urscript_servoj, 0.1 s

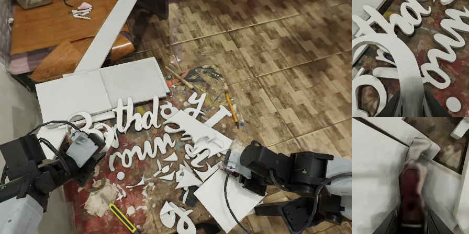R joints 47 71 29 -28 0 -2, 163 -138 25, 23 24 -94, 75 -66 1, 28. L joints 5 89 56 -31 37 60, 352 235 119, 39 -58 -72, -88 -47 -11, 22. Camera 131 88 695, 39 -15 -91, -35 -94 0
servoj([0.8143, 1.2402, 0.5005, -0.4886, -0.0033, -0.0404]) # right
rq_move(181) # right
servoj([0.0807, 1.5558, 0.9824, -0.5433, 0.6528, 1.0430]) # left
rq_move(199) # left

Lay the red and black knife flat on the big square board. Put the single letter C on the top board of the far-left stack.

rq_move(194) # right
servoj([0.0836, 1.7261, 1.1921, -0.4282, 0.4692, 0.6325]) # left
rq_move(212) # left
